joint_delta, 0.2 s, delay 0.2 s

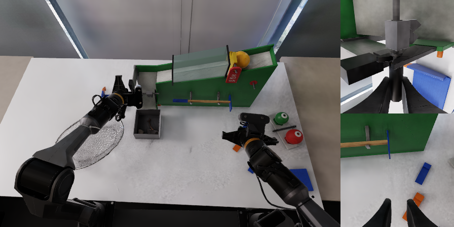R joints 33 64 -42 -36 40 56, 290 -223 214, 69 -6 -72, -8 -100 1, 18. L joints -17 94 -61 33 19 43, 443 230 179, 71 2 -71, -70 -3 -71, 14. Camera 3 0 875, 46 5 -89, 6 -100 -2

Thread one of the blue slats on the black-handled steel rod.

R500500500500500500501 L499505493490507511489
